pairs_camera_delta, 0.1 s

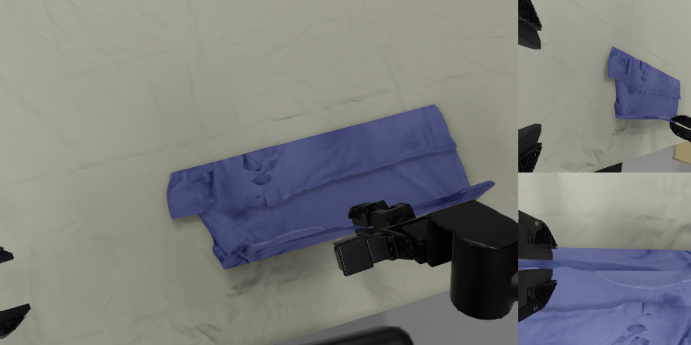R 186 101 967, -26 4 96, -27 -96 -3, 10. L -395 182 880, 72 -15 68, 42 87 -25, 82. Camera 1049, 0 -27 -96

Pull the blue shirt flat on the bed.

R: position x=+4 y=+43 z=-1 rotation rx=+1.8 ry=-1.6 rz=-0.1 grip=-7 | L: position x=+0 y=+0 z=+0
